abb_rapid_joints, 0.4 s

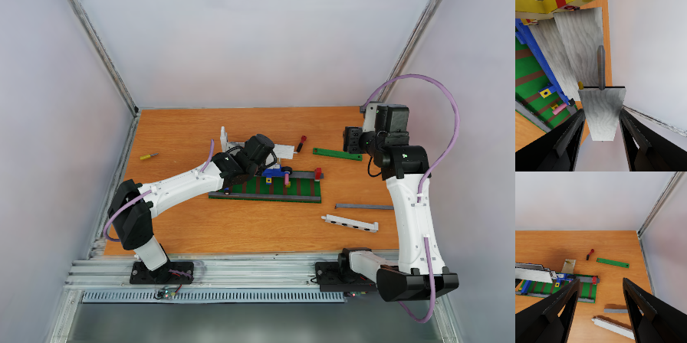R joints 2 65 84 -57 0 0, 315 -293 348, 78 3 -63, 4 -100 -1, 57. L joints -53 96 79 -24 -30 -115, 345 -19 227, 78 -24 -58, 56 -14 81, 45. Camera -173 -9 944, 52 0 -85, 0 -100 0
T_ROB_R: MoveAbsJ [1.8,65.2,84.3,-57.1,-0.3,0.3], vmax, fine, tool0;
T_ROB_R: g_MoveTo 57.2;
T_ROB_L: MoveAbsJ [-53.3,95.8,78.9,-24.1,-29.5,-114.6], vmax, fine, tool0;
T_ROB_L: g_MoveTo 45.4;

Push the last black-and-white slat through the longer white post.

T_ROB_R: g_MoveTo 57.1;
T_ROB_L: MoveAbsJ [-49.5,96.1,77.7,-16.7,-26.9,-113.4], vmax, fine, tool0;
T_ROB_L: g_MoveTo 34.1;
